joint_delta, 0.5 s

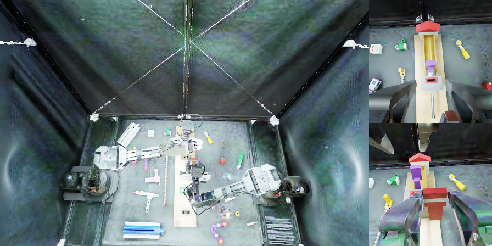R joints 14 23 9 -70 94 128, 91 -50 188, 97 0 -26, 0 -100 0, 31. L joints 9 24 -29 29 87 -79, 177 -4 223, 49 -3 -87, -5 -100 1, 45. Camera -208 17 1216, 45 -1 -89, 2 -100 2

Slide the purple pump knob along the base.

R500500500500500500469 L524538545512431458499
